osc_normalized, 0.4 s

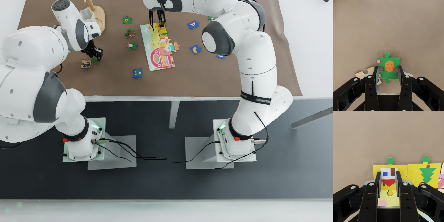R 611 -10 20, 1 -3 -100, -98 -20 0, 25. L 361 340 38, 4 -2 -100, -36 -93 0, 43. Camera -250 -27 913, 33 -1 -94, 0 -100 1

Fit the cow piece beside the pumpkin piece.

[0.048, -0.211, 0.007, 0.002, 0.005, 0.022, 0.41, 0.053, -0.274, 0.005, -0.028, -0.060, 0.113, 0.24]
